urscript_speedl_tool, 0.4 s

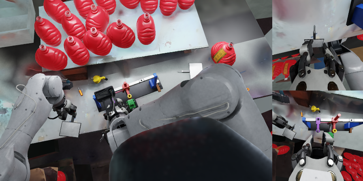R -88 855 223, -24 74 63, 93 -1 37, 30. L -296 973 210, 11 97 -21, 99 -12 -1, 29. Camera 1042, 0 95 32, 100 0 0

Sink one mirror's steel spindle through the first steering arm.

speedl(in_tool([0.000, 0.000, 0.000, 0.00, 0.00, 0.00]), a=5) # right
rq_move(191) # right
speedl(in_tool([0.015, -0.009, 0.022, 0.18, -0.07, 0.08]), a=5) # left
rq_move(195) # left
